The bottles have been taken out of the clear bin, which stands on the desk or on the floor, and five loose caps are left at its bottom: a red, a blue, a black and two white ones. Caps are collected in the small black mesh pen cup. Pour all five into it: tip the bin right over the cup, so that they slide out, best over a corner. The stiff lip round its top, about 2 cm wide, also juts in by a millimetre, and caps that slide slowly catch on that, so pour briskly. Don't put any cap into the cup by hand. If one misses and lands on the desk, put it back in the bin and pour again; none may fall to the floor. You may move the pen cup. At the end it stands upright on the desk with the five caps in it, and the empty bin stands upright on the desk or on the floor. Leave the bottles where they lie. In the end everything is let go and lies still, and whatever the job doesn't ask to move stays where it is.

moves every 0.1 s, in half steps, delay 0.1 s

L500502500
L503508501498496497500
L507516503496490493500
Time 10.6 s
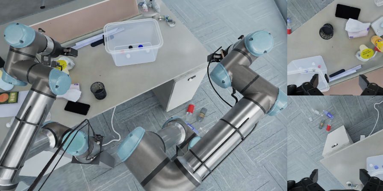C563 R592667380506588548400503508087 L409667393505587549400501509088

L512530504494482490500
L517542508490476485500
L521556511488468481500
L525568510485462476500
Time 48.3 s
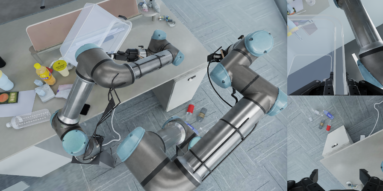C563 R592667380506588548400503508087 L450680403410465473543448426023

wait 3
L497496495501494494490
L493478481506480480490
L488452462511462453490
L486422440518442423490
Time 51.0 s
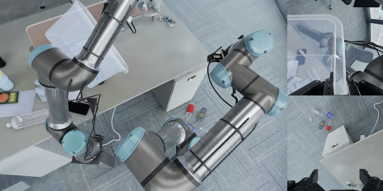C563 R592667380506588548400503508087 L451647385457563436506431428023

L530568540495504473490
L540598557493508459490
L549626575493512448490
L556650590494516438490
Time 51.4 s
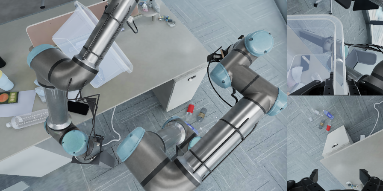C563 R592667380506588548400503508087 L454654389462566435497430429023

L559672602496520429490
L559688609499524423490
L555700614502528416490
L549706616507532413490
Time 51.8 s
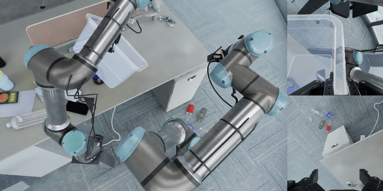C563 R592667380506588548400503508087 L461673401477574437472433432023

L539708615512534413490
L531704610517536414490
L521696602521538416490
L511686594526538420490
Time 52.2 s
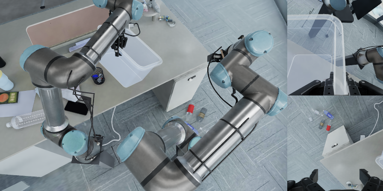C563 R592667380506588548400503508087 L467697415497581442441451435023

L504672582527538426490
L499654571529536433490
L494636558529534440490
L492614547527530448490
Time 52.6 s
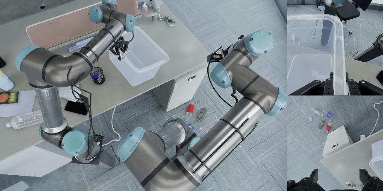C563 R592667380506588548400503508087 L468718425515585450421480442023

L491590534522524460490
L493566523517518471490
L495542515510512482490
L498526508505506490490
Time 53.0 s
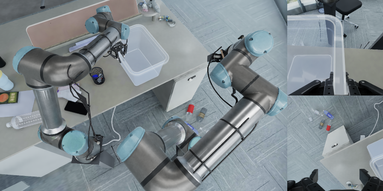C563 R592667380506588548400503508087 L467729430526586456413500450023

L499514503503504493490
L501510502
L500506500
L500504500
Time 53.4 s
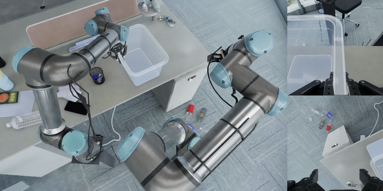C563 R592667380506588548400503508087 L466731431527586457412504452023

hold
hold
hold
hold
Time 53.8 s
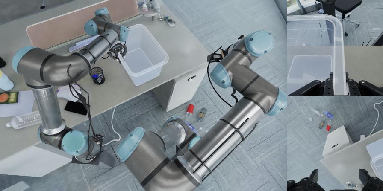C563 R592667380506588548400503508087 L466732431528586457412505453023

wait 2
L500500500501500502540
L500500500501500502540
L500500500501500502540
L500500500500500500540
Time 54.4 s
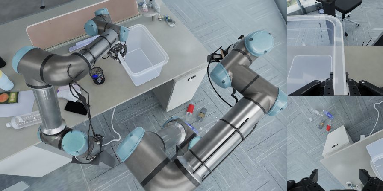C563 R592667380506588548400503508087 L466732431528586457412505452027

L500498500500500500540
L500498500500500500540
L500498500500500500527
L500498500500500500525
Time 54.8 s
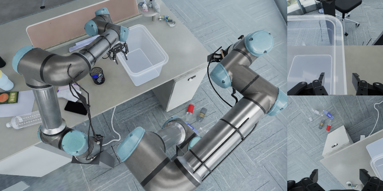C563 R592667380506588548400503508087 L466732431528586457412505452065

L500500500500500500520
L500500500500500500508
hold
hold
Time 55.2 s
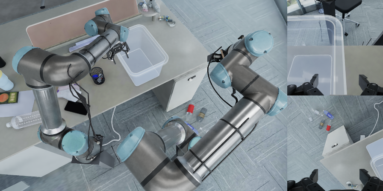C563 R592667380506588548400503508087 L466732431528586457412505452088

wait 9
L490480511510502496500
L461430536535508488500
L423362565569518478500
L384300582597524475500
L397326569585522478500
L387310561589522484500
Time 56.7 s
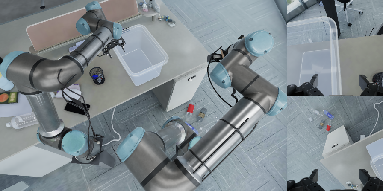C563 R592667380506588548400503508087 L459719437533592476411522461088

L403338541574518490500
L427382527555512494500
L451422516536508497500
L472458508521504499500
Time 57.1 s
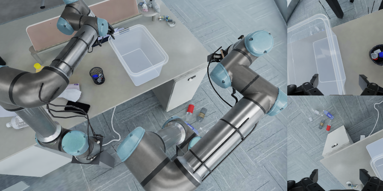C563 R592667380506588548400503508087 L448699443537593503410537477088

L485480502509502499500
L493492500
L496498500
hold
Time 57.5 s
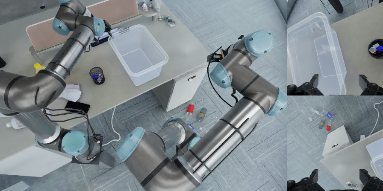C563 R592667380506588548400503508087 L446695444538592509410539481088

hold
hold
hold
hold
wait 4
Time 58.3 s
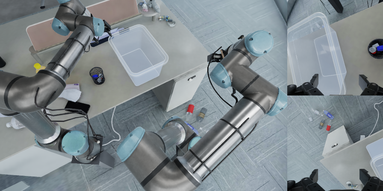C563 R592667380506588548400503508087 L445695444538592509410539481088

hold
hold
hold
hold
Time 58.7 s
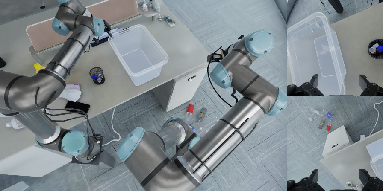C563 R592667380506588548400503508087 L445695444538592508410539481088

hold
hold
hold
hold
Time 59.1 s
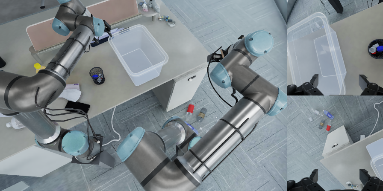C563 R592667380506588548400503508087 L445695444538592508410539481088

done
